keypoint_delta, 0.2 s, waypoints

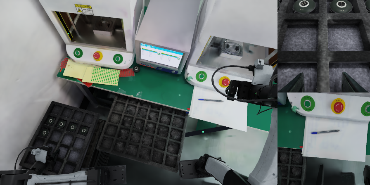R 367 549 232, 7 89 45, 99 1 -17, 98. L -481 936 55, 21 62 75, 96 0 -26, 44. Camera 864, -1 92 39, 100 2 0

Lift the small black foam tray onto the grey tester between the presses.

R501500499499500501499500501 L501513509497502498506501497
